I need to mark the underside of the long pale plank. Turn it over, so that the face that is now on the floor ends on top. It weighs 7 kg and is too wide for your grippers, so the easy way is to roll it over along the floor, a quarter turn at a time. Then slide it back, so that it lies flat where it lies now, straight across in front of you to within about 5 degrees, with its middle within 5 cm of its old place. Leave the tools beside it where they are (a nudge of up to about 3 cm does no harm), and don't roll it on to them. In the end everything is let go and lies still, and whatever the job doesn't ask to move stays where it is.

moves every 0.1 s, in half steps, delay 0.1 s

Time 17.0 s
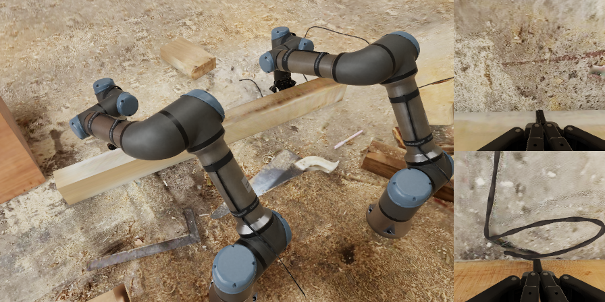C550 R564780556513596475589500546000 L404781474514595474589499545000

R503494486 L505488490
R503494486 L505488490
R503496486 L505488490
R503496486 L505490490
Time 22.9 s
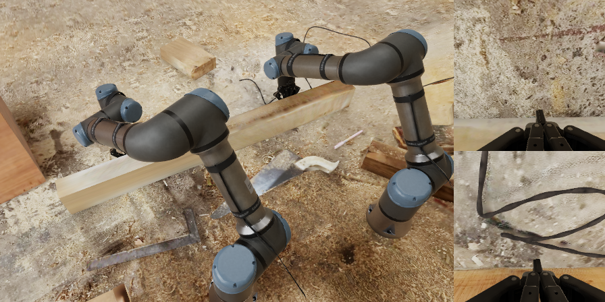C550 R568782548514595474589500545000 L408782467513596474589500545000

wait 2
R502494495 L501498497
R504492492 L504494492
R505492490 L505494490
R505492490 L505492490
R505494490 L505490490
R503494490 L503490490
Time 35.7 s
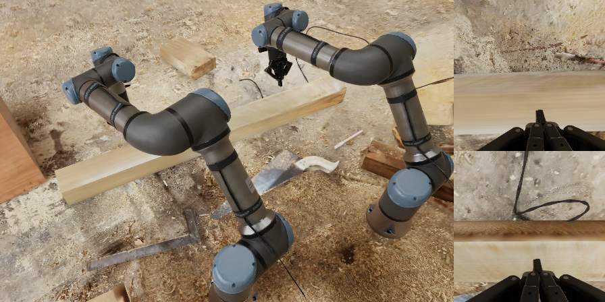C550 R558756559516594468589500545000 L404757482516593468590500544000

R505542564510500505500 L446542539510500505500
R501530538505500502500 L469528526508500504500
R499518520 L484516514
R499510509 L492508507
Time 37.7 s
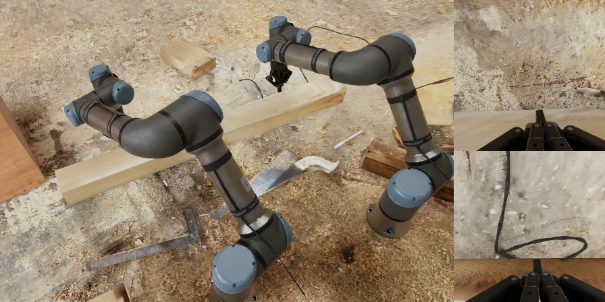C550 R560776565510598480589500545000 L399776484510597480589500545000

R508524480 L511522479
R506510483 L508506482
R503500486 L506498487
R502494489 L505492490
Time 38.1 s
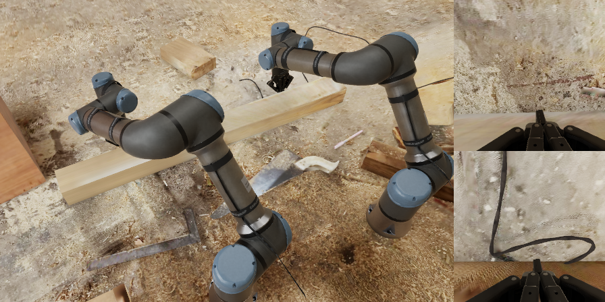C550 R561779563509598481589500545000 L400779482509598481589500545000

R502492489 L505492490
R500492489 L503490490
R500492489 L503490490
R501492491 L504490492
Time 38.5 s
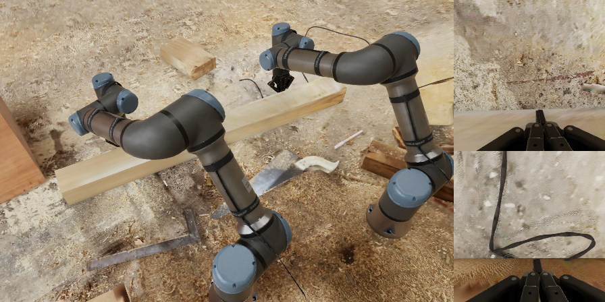C550 R562778562509598481589500545000 L400778481509598481589500545000

R501492491 L504490492
R501492491 L504490492
R501492491 L504490492
R502492489 L505490490
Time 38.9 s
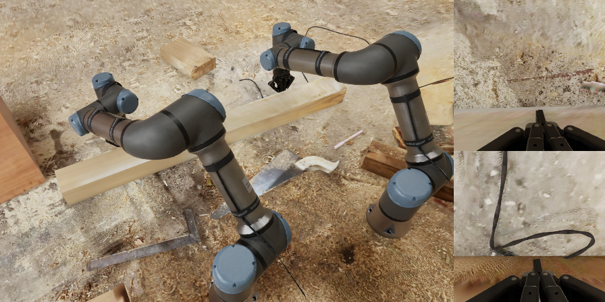C550 R562777561509598482589500545000 L401778480509598481589500545000

R504490488 L507488489
R504492488 L506488487
R503492486 L506488487
R503492486 L506490487
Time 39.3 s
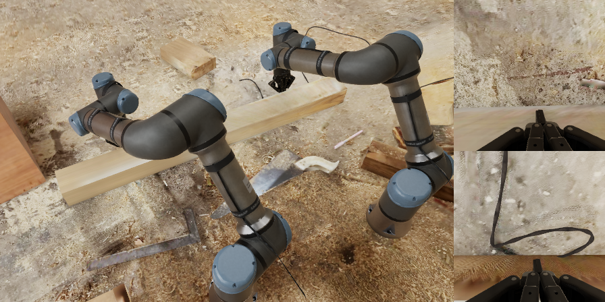C550 R562776560509598482589500545000 L401777480509598481589500545000

R503492486 L506490487
R503492486 L506490487
R503492486 L506490487
R503492486502500499500 L506490487502500499500
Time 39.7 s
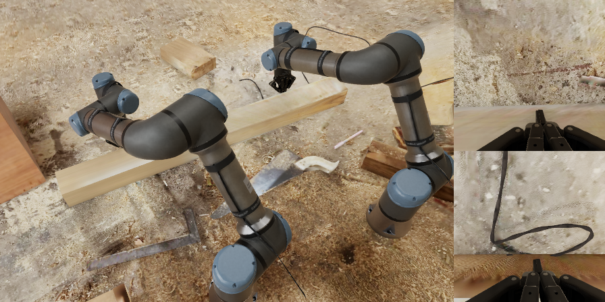C550 R563776559509598482589500545000 L402776479509598481589500545000

R503492486 L506490487
R503492486 L506490487
R505492485 L506490487
R505492485501500502500 L508490486501500502500
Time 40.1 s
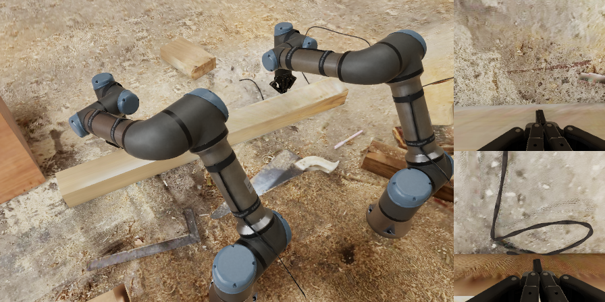C550 R563775558509598483589500545000 L402776478509598482589500545000

R505492485 L507490485
R505492485 L507490485
R503492486 L505490485
R503492486501500502500 L505490485501500502500
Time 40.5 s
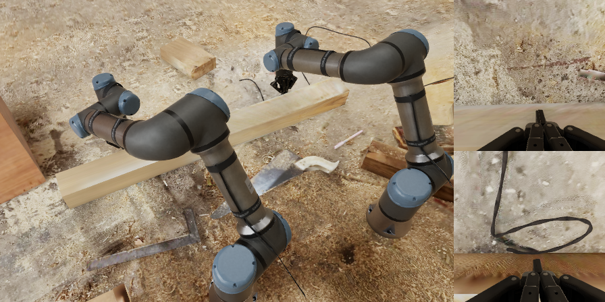C550 R564774557508598483589500545000 L403775476509598483589500545000

R503492486 L506490487
R503492486 L505490485
R505494485 L506492487
R505494485502500499500 L506492487503500501500
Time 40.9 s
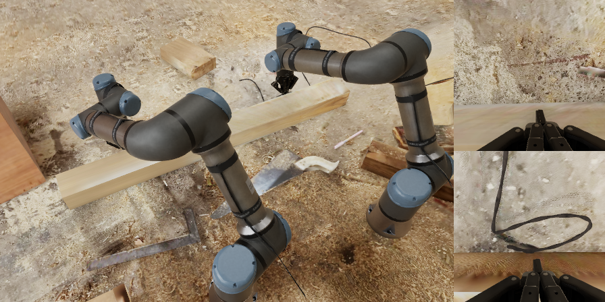C550 R564774556508598484589500545000 L403774476508598483589500545000

R505494485 L506492487
R505494485 L507492485
R505492485 L507490485
R505492485501500502500 L507490485
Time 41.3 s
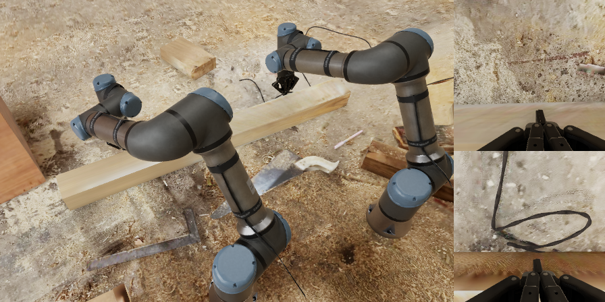C550 R565773555508598484589500545000 L404774474508598484590500545000

R505492485 L507490485
R505494485 L506492487
R505494485 L506492487502500499500
R505494485502500499500 L508492486
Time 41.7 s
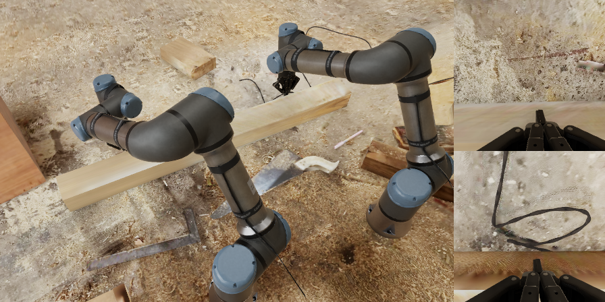C550 R566772554507599485589500545000 L404773473508599485590500545000

R505494485 L507492485
R505494485 L507492485
R505494483 L507492485
R505494483501500502500 L507492485501500502500
